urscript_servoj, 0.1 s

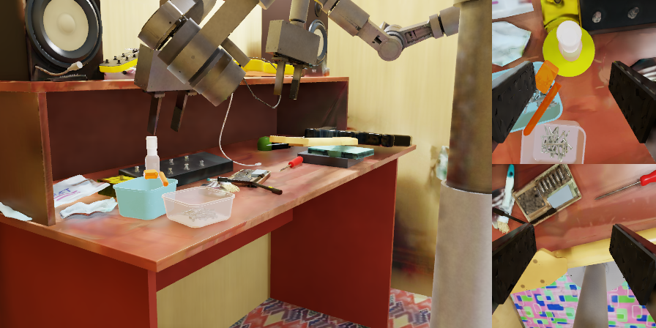R joints 161 -101 -115 -59 34 118 46, 521 -44 233, 4 20 -98, -12 -97 -20, 56. L joints -126 -65 142 -112 -29 100 -55, 565 357 172, 33 -2 -94, -3 -100 1, 56. Camera -222 1051 285, 62 -77 -19, -78 -63 0
servoj([2.8168, -1.7590, -2.0039, -1.0350, 0.5973, 2.0621, 0.8024]) # right
rq_move(102) # right
servoj([-2.2001, -1.1355, 2.4859, -1.9482, -0.5104, 1.7458, -0.9670]) # left
rq_move(102) # left

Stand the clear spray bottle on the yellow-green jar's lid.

halt
